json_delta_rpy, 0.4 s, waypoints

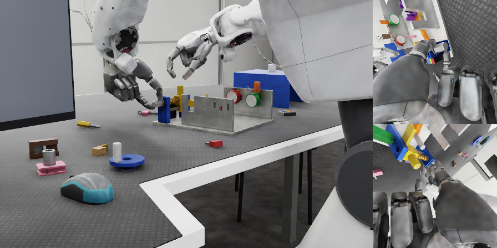R 488 3 131, -5 50 -87, -100 -9 0, 29, tips -52 -77 196, -49 -114 196, -28 -79 94, -8 -80 88, 11 -86 81. L 482 102 67, -60 -40 -69, 73 8 -68, 26, tips -49 81 190, -48 116 191, -26 85 90, -5 87 85, 13 92 75. Camera -397 926 251, 67 -72 -20, -73 -68 0

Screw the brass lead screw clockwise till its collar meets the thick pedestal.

{"right": {"position": {"x": -0.1, "y": 0.2, "z": -0.1}, "rotation": {"roll": 0.0, "pitch": 0.0, "yaw": -0.1}, "grip": 0.32, "thumb": {"thumb_x": 0.0, "thumb_y": -0.1, "thumb_z": 0.0}, "index": {"index_x": 0.1, "index_y": 0.3, "index_z": -0.1}, "middle": {"middle_x": 0.1, "middle_y": 0.1, "middle_z": 0.1}}, "left": {"position": {"x": -0.9, "y": -1.3, "z": -1.1}, "rotation": {"roll": -0.5, "pitch": 1.2, "yaw": -0.1}, "grip": 0.30}}
